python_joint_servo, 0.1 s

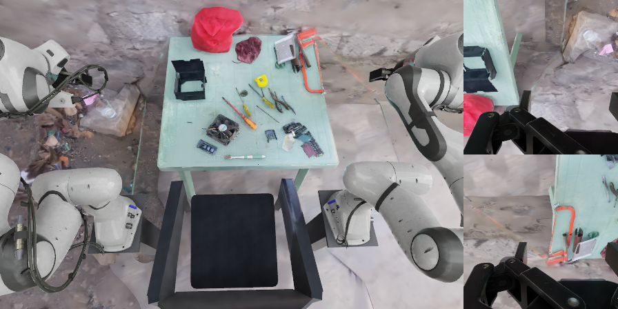R joints -4 -64 -8 -161 -2 126 -8, 346 -534 398, 48 2 -87, 2 100 3, 89. L joints 2 -62 7 -160 3 126 7, 354 526 402, 48 -1 -88, 3 100 1, 89. Camera -287 9 1135, 44 -1 -90, -2 -100 0
right.servo_j([-0.065, -1.113, -0.137, -2.802, -0.044, 2.192, -0.137])
right.gripper.move(0.089)
left.servo_j([0.039, -1.085, 0.126, -2.784, 0.052, 2.203, 0.123])
left.gripper.move(0.089)

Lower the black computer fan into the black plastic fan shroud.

right.servo_j([-0.051, -1.100, -0.133, -2.803, -0.038, 2.206, -0.138])
right.gripper.move(0.049)
left.servo_j([0.027, -1.081, 0.118, -2.789, 0.048, 2.204, 0.123])
left.gripper.move(0.057)
